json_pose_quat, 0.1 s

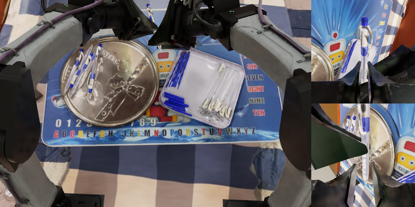R 407 27 116, 26 77 -59, 15 -63 -76, 27. L 446 43 121, 45 -65 -61, 18 -60 78, 10. Camera 53 8 733, 30 3 -95, 4 -100 -2
{"right": {"position": [0.407, 0.027, 0.116], "rotation": [0.428, -0.891, -0.012, -0.151], "gripper": 0.027}, "left": {"position": [0.446, 0.043, 0.121], "rotation": [0.407, 0.878, 0.183, 0.174], "gripper": 0.010}}

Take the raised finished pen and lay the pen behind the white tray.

{"right": {"position": [0.411, 0.025, 0.115], "rotation": [0.415, -0.896, -0.008, -0.159], "gripper": 0.017}, "left": {"gripper": 0.000}}
